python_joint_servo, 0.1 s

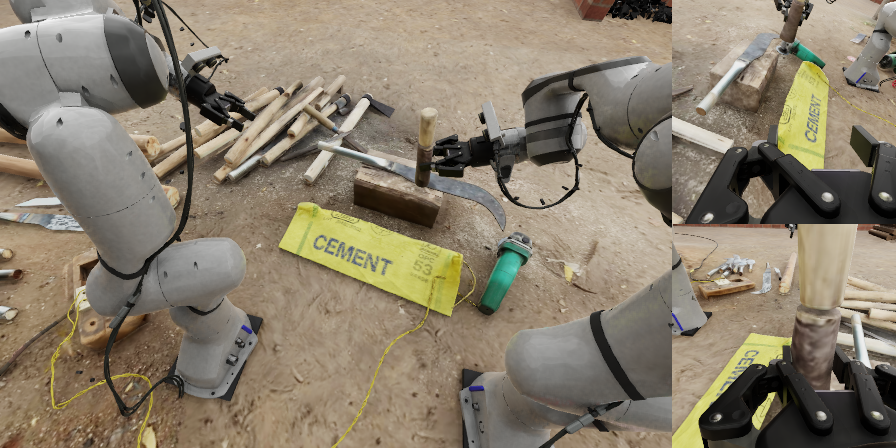R joints 2 8 3 -128 75 102 44, 482 -73 280, -11 94 -32, 99 12 -1, 47. L joints 29 10 4 -113 -47 77 -62, 466 406 323, -8 -89 -45, -96 -6 28, 77. Camera -175 10 844, 57 13 -81, 24 -97 1
right.servo_j([0.032, 0.140, 0.053, -2.241, 1.307, 1.789, 0.774])
right.gripper.move(0.047)
left.servo_j([0.499, 0.176, 0.078, -1.968, -0.822, 1.341, -1.082])
left.gripper.move(0.077)

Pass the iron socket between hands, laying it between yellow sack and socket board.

right.servo_j([0.039, 0.182, 0.076, -2.233, 1.437, 1.756, 0.811])
right.gripper.move(0.007)
left.servo_j([0.478, 0.161, 0.053, -2.006, -0.921, 1.335, -1.106])
